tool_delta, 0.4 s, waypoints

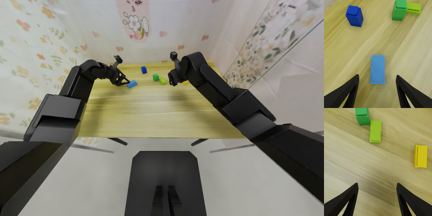R 74 360 382, -22 90 38, 87 0 50, 60. L -228 399 442, 53 74 40, 61 0 -80, 59. Base. Camera 466, 0 86 50, 100 0 0

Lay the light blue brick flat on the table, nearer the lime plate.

R500500500500500500499 L485489510503499499501 B500500500
